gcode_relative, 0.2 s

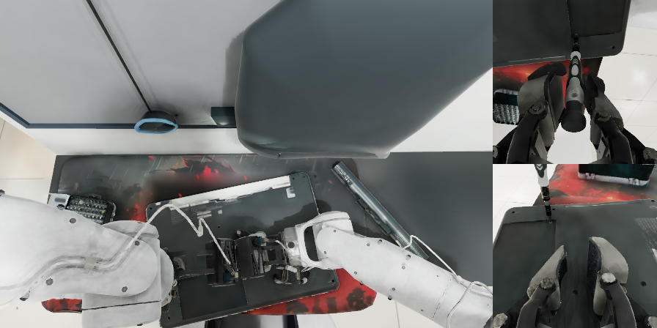R 228 81 51, -13 98 -16, 99 13 1, 19. L 184 150 140, -3 2 -100, -99 -12 3, 16. Camera 187 9 760, 33 1 -94, 0 -100 -1

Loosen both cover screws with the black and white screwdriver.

T1 G91 G1 X0.0 Y0.0 Z0.5 A0.0 B0.0 C0.0 S20.1
T2 G91 G1 X0.5 Y0.5 Z-0.1 A0.4 B0.1 C8.0 S0.0
